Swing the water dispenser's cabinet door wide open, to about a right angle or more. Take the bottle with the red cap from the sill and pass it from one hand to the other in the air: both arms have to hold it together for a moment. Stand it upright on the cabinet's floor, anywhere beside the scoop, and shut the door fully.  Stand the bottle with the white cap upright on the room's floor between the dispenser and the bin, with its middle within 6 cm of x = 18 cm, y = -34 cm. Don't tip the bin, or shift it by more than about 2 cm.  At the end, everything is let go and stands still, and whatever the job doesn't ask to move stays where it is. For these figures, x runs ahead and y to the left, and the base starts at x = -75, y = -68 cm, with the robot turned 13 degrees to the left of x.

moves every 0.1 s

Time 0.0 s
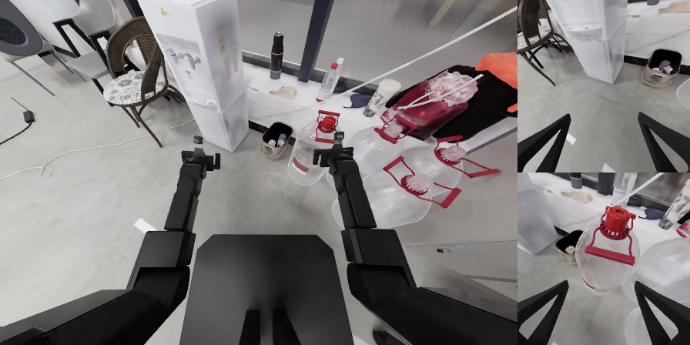C560 R573627351510551585599487496100e577607233 L439631350491553584599515500099e432607232

R502495499500501500481 L504502496501499500500 B500500502
R503491498500502501481 L506503493502498500500
R506477495502504501490 L518512480502496499500
R509467492504506502500 L531519469503495497500
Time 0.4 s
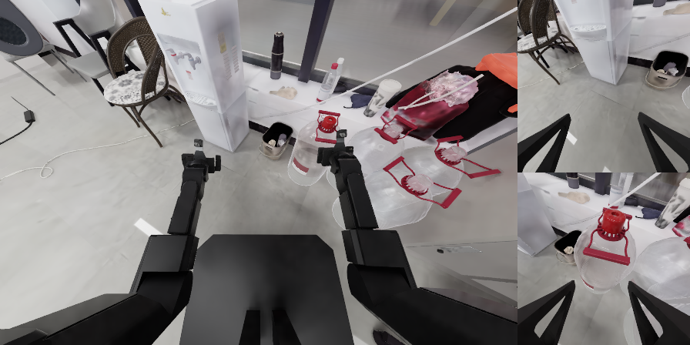C560 R575623350513552585599488492080e577607233 L440633347486550586599516507099e435608229

R514455489505508502500 L543526460504494495500
R515450488505509503500 L542526458505492496500
R514444488507510503500 L543525457505492496500
R515443487507510503500 L543527456504492496500
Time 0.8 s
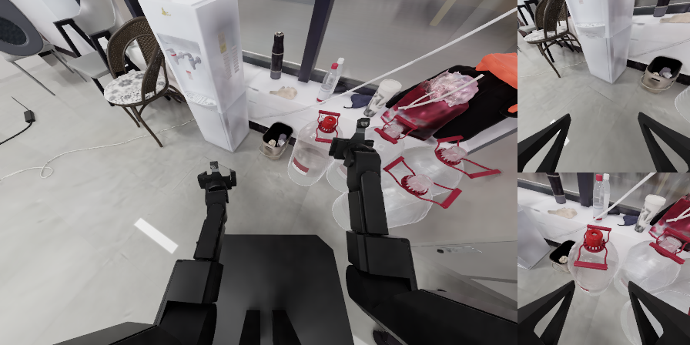C560 R582606345523549584597492479080e576607231 L454640332478541588598510520099e451609215

R513443487506509503500 L542530456503492496500e529496472
R509462493505506501500e495501505 L528524471500496497500e506498487
R509459495506506502500 L529524472500498498500
R506476496503505502500e494500507 L513511483502497500500e503499494
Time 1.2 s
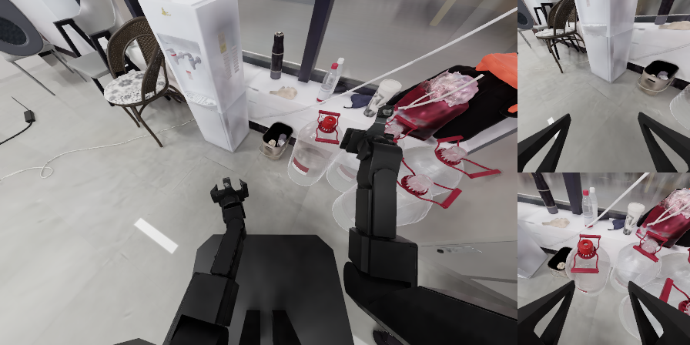C560 R586593341529547583595495469080e574607232 L464647321472537588596505529099e457609209

R503480500505502500500e495500505 L511515485497499498500e495500498
R504479496502503502500 L519514481501498500500
R505482495502504502500e496500506 L508510485502497502500e499499497
R503482500505502500500e497500505 L508515486497499499500e493500500
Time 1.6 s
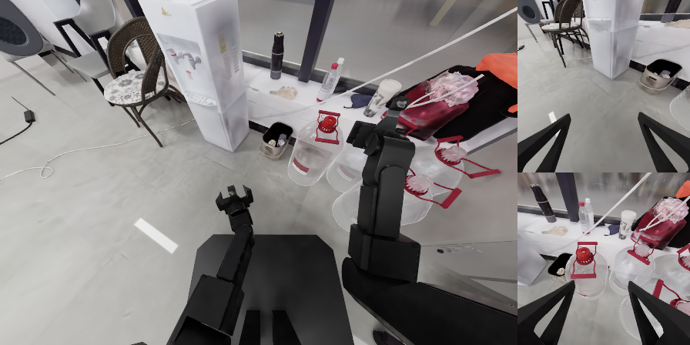C560 R587587340532545584594496466080e574607234 L469651315469538587594502533099e458608208

R500495500e497500502 L506505495e487501503
R505482496501504501500 L508510484502498501500
R505482496501504502500e497500508 L506508486502498502500e499500499
R502482500505501501500e497500506 L509512487497499499500e495500502
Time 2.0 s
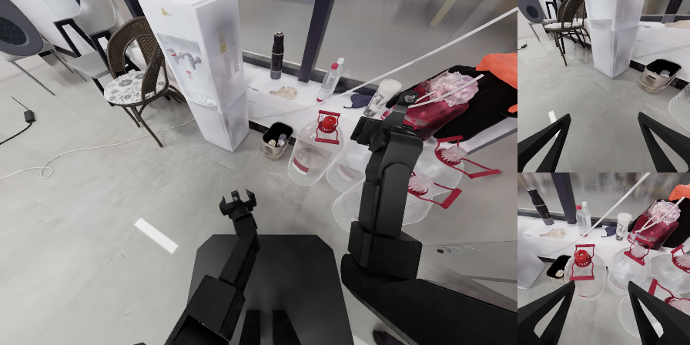C560 R589582339535544583593497463080e574607236 L472653312467537587593501536099e457608208

R503485497503502501500 L514509487500500500500
R503490496501502502500e497500504 L504506491e498500501
R502491498e497500503 L502509492e492501504
R503485498502503501500 L511507489501500500500
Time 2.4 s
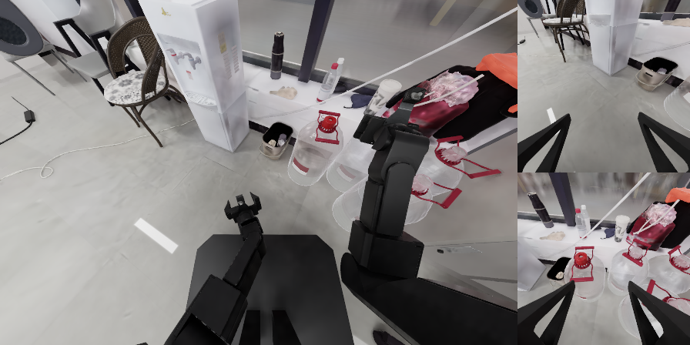C560 R590580338536544582592497461080e574607236 L476655308466536587593499537099e458609209

R504483497502503502500 L506507489503499501500
R503481498504502501500 L506510488500498501500
R502490498 L505509490e502500501
R501495499 L504506493e499500502
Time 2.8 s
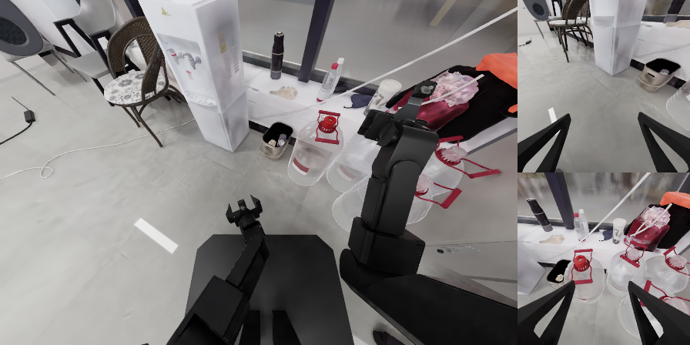C560 R591576337537543583591499460080e573607238 L477658305463536586592499540099e459608209

R501497499 L504500499
R501496500 L498499501
R501496500 L498499501
R501496500 L498499501
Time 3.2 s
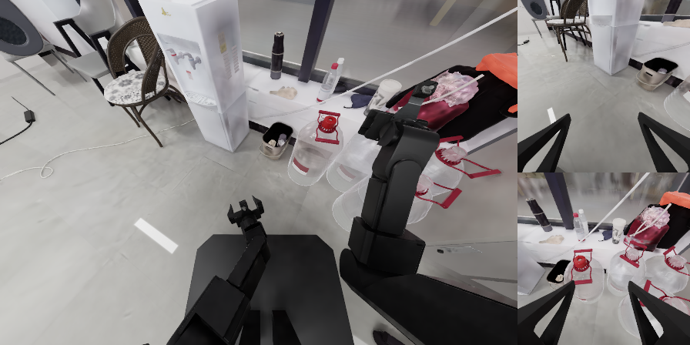C560 R591576337537542582591499459080e573607238 L478658305464535586592499539099e459609209

R500497500 L498500500
L498500500
L498500500
hold
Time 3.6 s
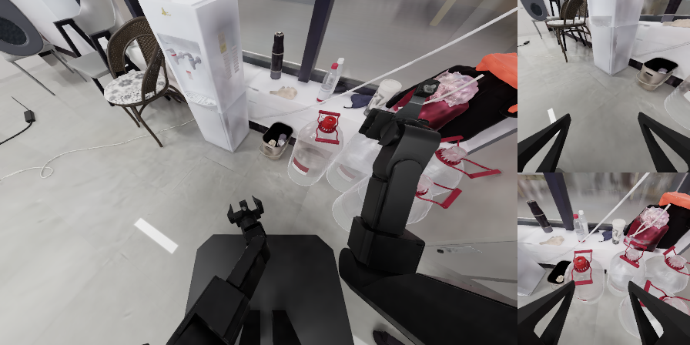C560 R591576337537542583591499459080e573607239 L478658305464535586592499539099e458609209

B504502499
B508505498
B513507497
B516509497
B518510496
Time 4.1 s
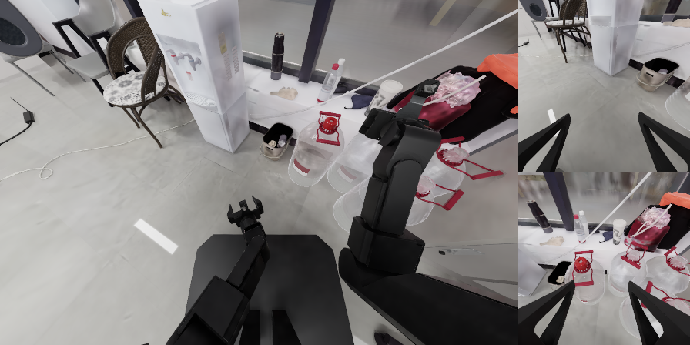C560 R593576337537542583591500460080e576607239 L481658304463535586592500539099e462609208

B518510496
B518510496
B518510496
B518510496
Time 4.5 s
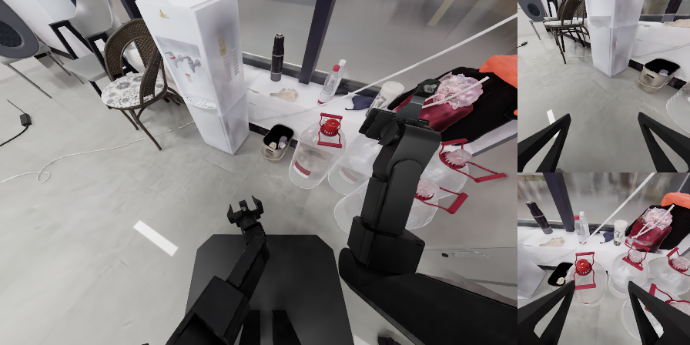C560 R593576342537542583591500459080e576607243 L481658309464535586592500539099e461609213

B518510496
B518510496
B518510496
B518510496
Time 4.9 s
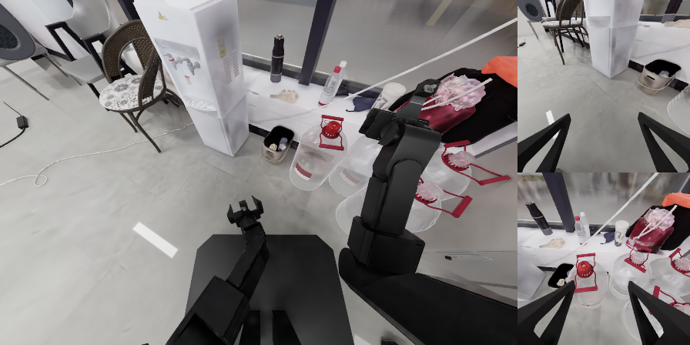C560 R592575340537542583591500459080e574606241 L479657307464535586592500539099e459608211

B518510495
B517510495
B517510496
B517510496
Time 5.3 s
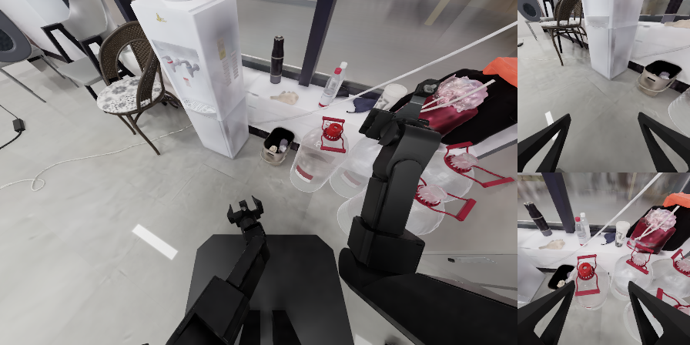C560 R588576339537542583591500459080e570608240 L475659306464535586592500539099e456610210

B518510496
B518510496
B518510496
B518510496
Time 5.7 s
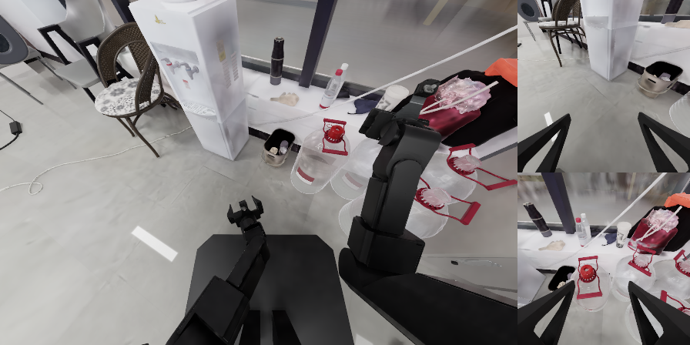C560 R592575336537542583591500459080e574606237 L479657303464535586592500539099e459608207

B518510496
B518511496
B518511496
B518511496
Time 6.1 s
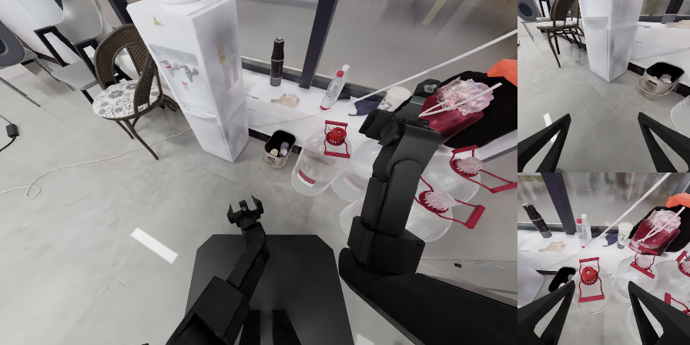C559 R591573342538542582591500458080e572604244 L477655311465535587593500538099e457606215

B518510496
B518510496
B518510495
B518510495
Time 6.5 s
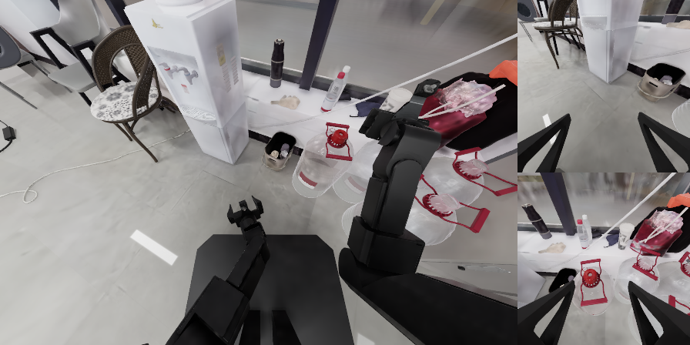C560 R591574336537542583592500460080e574606237 L479657303463535586592500539099e460608207

B518510496
B518510496
B517510496
B517510496
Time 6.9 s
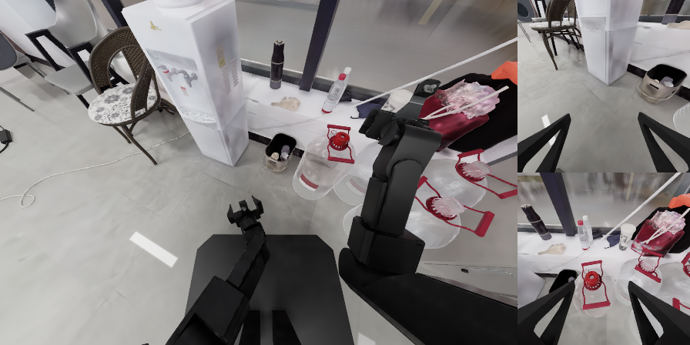C560 R591575338537542583591500459080e574606240 L478657306464535586592500539099e459608210

B517510496
B518510496
B518510496
B518510496
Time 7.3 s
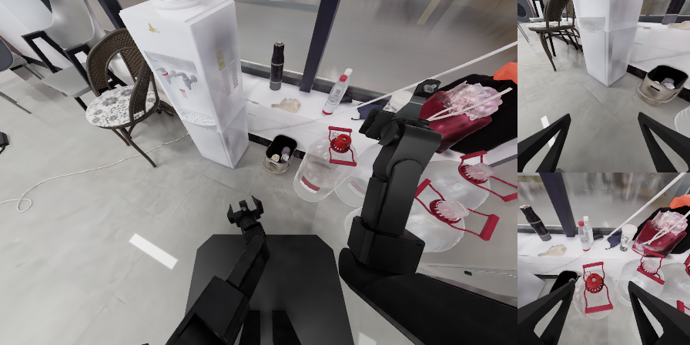C561 R593574337537542583591500459080e575606238 L480657304464535586592500539099e460607208

B518510496
B518510496
B518510496
B518510496
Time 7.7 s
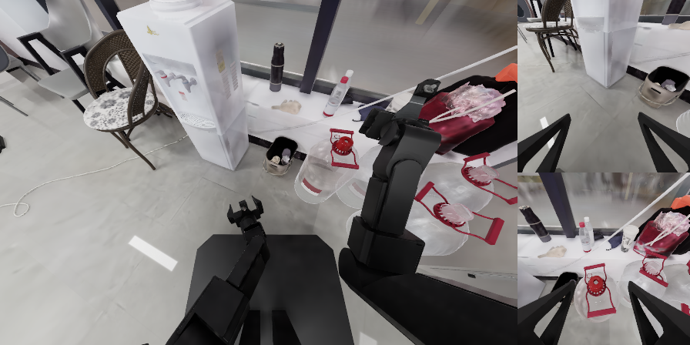C560 R596572341537542583591500459080e578603242 L483654308464535586592500539099e464605212

B518511496
B518511496
B518511496
B518510496
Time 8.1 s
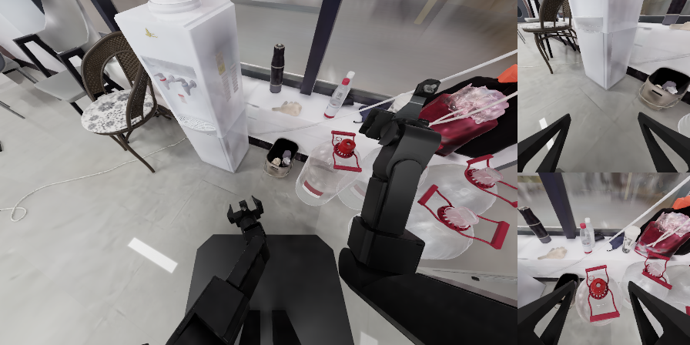C560 R594574337538542583591500459080e575605238 L480656304464535586592500539099e461607209

B517510496
B517510495
B517510495
B518510496
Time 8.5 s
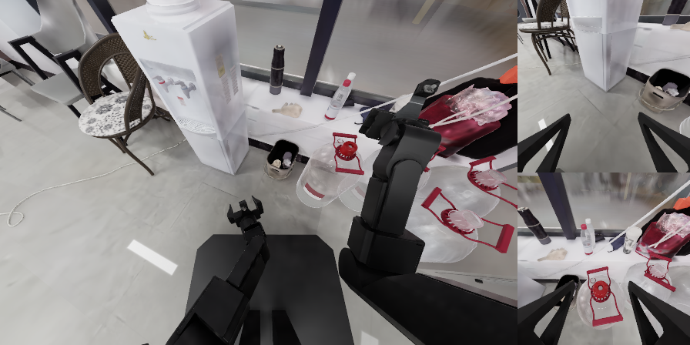C560 R593576338538542583591500459080e575607239 L480658305464535587592500538099e460609210

B518510496
B518510496
B518510496
B518510496
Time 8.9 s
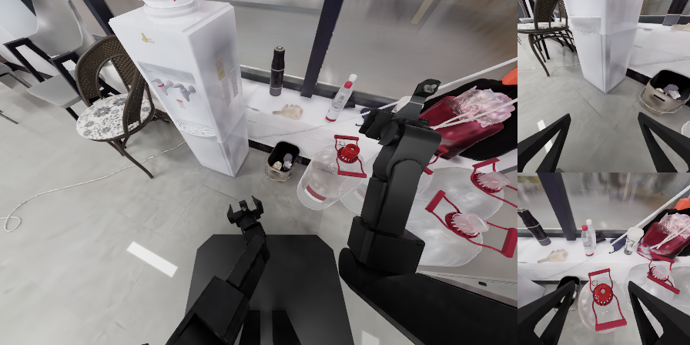C560 R593575337537542583591500459080e575606238 L480657304464535586592500539099e461608208

B518510496
B518510496
B518510496
B517510496
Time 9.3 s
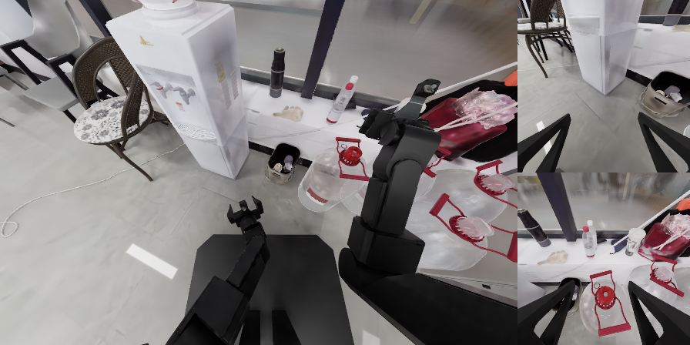C560 R593580339537542583591500459080e575611240 L480662306464535586592500539099e460613210

B517510496
B517510496
B518510496
B518511496
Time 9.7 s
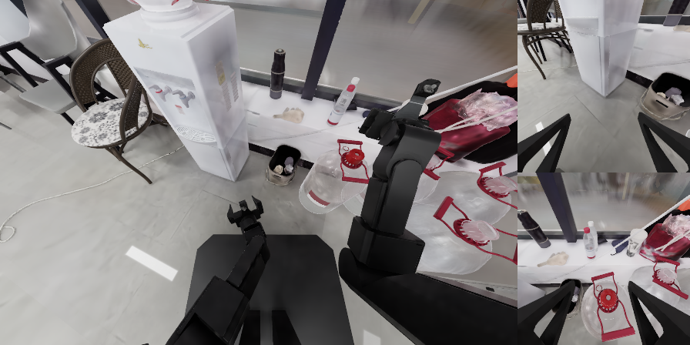C560 R590579334538542583591500459080e572610236 L477661302464535587592500538099e457612206

B518511495
B518511495
B518510496
B518510496
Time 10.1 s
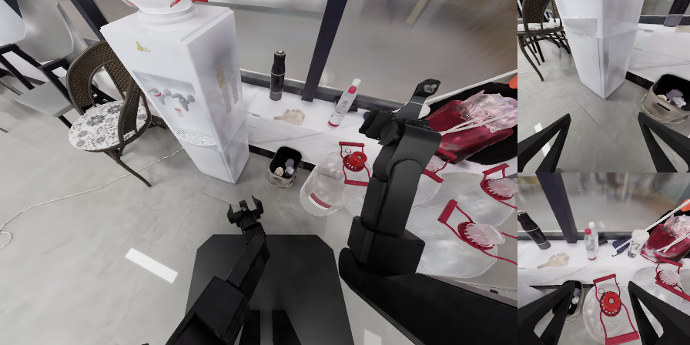C560 R596574339537542583591500459080e578605240 L483656306464535586592500539099e463607210

B518510496
B518510496
B517510496
B517510496
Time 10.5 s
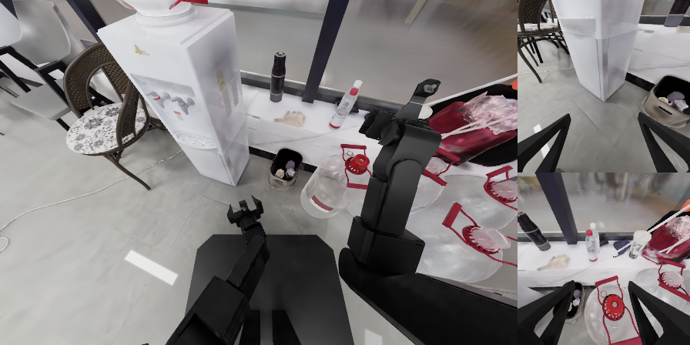C560 R593576337537542583591500459080e575607239 L480658304464535586592500539099e461609209

B517510496
B518510496
B518510496
B518510496
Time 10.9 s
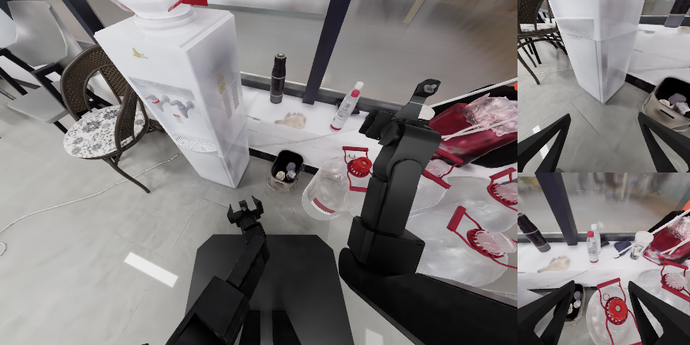C560 R593571337537542583591500459080e575602238 L480653304464535586592500539099e460604208

B518510496
B518511496
B518511496
B518511496
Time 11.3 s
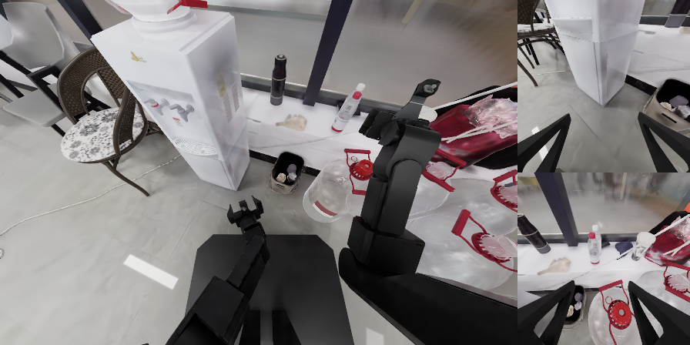C560 R592575336537542583591500459080e574607237 L479658303464535586592500539099e460608207

B518510496
B518510496
B517510495
B517510495
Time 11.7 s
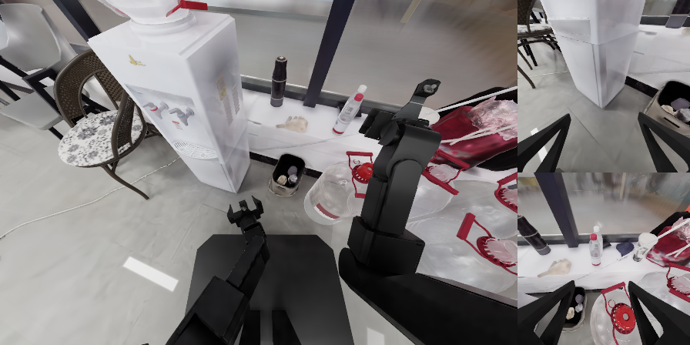C560 R590577334538542583591500459080e572608236 L477659302464535587592500538099e457610206

B517510496
B518510496
B518510496
B518510496
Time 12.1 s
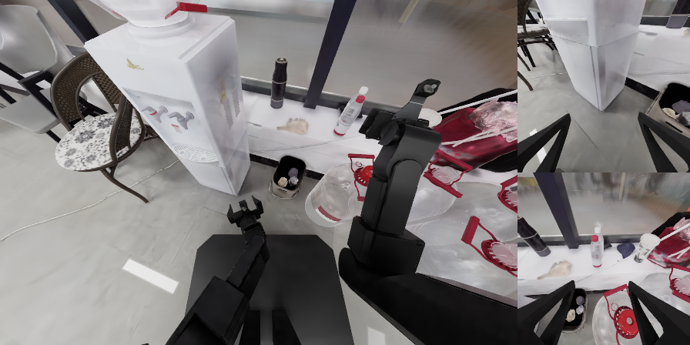C561 R596578335537542583591500459080e578609237 L483660303464535586592500539099e463611207

B518510496
B518510496
B518511496
B517511496
